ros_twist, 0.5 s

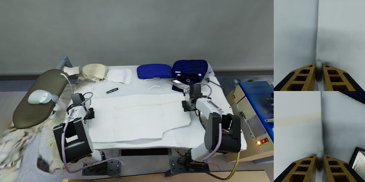R 333 -295 53, 34 -12 -93, 2 -99 13, 9. L 298 356 41, 32 12 -94, 13 -99 -8, 8. Camera -100 45 887, 56 -1 -83, -2 -100 -1

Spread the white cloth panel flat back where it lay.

right_twist: {linear: {x: -0.002, y: -0.008, z: -0.043}, angular: {x: 0.15, y: 0.01, z: 0.01}}
right_gripper: {position: 0.036}
left_twist: {linear: {x: 0.000, y: 0.020, z: -0.034}, angular: {x: -0.12, y: -0.01, z: -0.01}}
left_gripper: {position: 0.035}
